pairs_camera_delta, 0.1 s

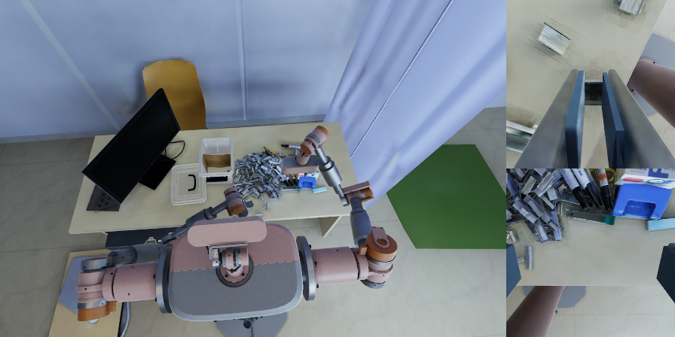R 191 25 1165, 2 33 94, 100 -8 0, 77. L -39 219 1280, 18 43 89, 43 78 -46, 9. Camera 1261, -2 -50 -87

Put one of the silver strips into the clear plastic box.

R: position x=+0 y=+0 z=+0 grip=+1 | L: position x=-14 y=-37 z=-13 rotation rx=-1.7 ry=-3.2 rz=-6.8 grip=-9
